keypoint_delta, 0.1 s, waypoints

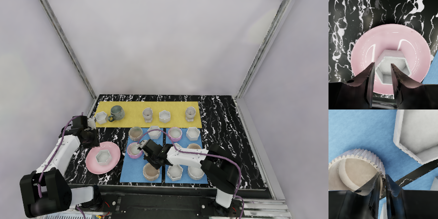R -69 845 320, -37 88 28, 59 0 81, 7. L -405 777 406, -8 89 45, 98 -1 18, 24. Camera 885, -2 76 65, 100 2 0

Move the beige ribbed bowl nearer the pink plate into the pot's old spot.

R499495502501497508493497496 L501500500503500501494499499
